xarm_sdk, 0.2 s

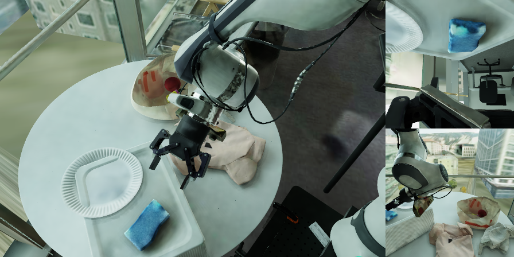R 428 240 270, -14 82 -55, -99 -17 0, 87. Camera 162 425 862, 43 -45 -78, -72 -69 0
arm.set_servo_cartesian([427.9, 240.1, 269.7, -179.6, 56.7, -80.0])
arm.set_gripper_position(850)

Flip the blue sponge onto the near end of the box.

arm.set_servo_cartesian([430.0, 241.2, 270.6, -179.5, 56.8, -79.9])
